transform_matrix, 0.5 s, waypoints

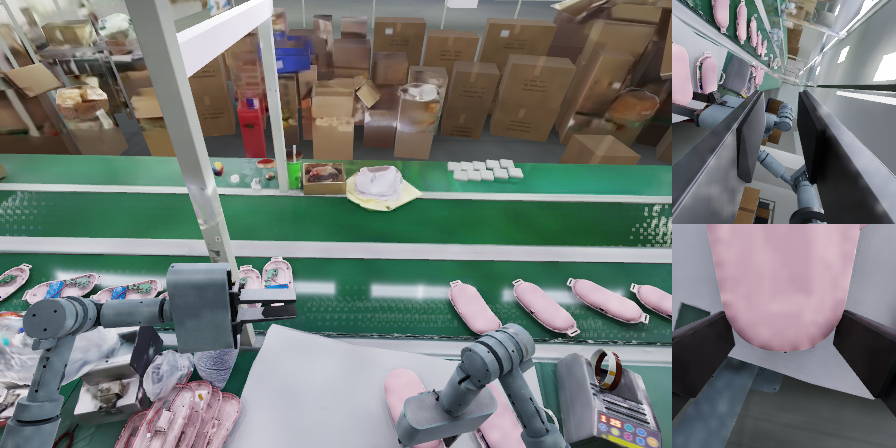R 419 -180 76, -3 6 -100, 21 -98 -7, 81. L 539 77 360, 14 -99 -9, 27 -5 96, 25. Base. Camera 215 -1 808, 76 0 -64, 0 -100 0
right matrix: 0.977 0.210 -0.026 0.419 0.211 -0.976 0.061 -0.180 -0.012 -0.065 -0.998 0.076; gripper: 0.081
left matrix: 0.951 0.275 0.141 0.539 0.161 -0.053 -0.986 0.077 -0.264 0.960 -0.095 0.360; gripper: 0.025
base: 0.000 0.000 0.000

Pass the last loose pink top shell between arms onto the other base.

right matrix: 0.977 0.214 0.001 0.420 0.214 -0.977 0.000 -0.196 0.001 0.000 -1.000 0.075; gripper: 0.076
left matrix: 0.953 0.268 0.139 0.539 0.160 -0.060 -0.985 0.077 -0.255 0.962 -0.100 0.360
